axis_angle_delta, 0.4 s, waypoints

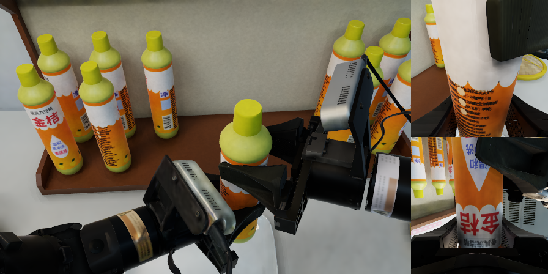R 266 -4 264, 42 89 -17, -90 43 1, 46. L 266 -12 184, 48 -85 -22, -87 -50 1, 42. Camera 22 32 550, 69 0 -72, -1 -100 -1

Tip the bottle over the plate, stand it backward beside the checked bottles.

right position: 0.0 0.1 0.0; rotation: -0.81 -0.35 0.48 0.3; gripper: 0.2
left position: 0.0 0.0 -0.3; rotation: 0.90 -0.08 -0.43 0.7; gripper: 7.8
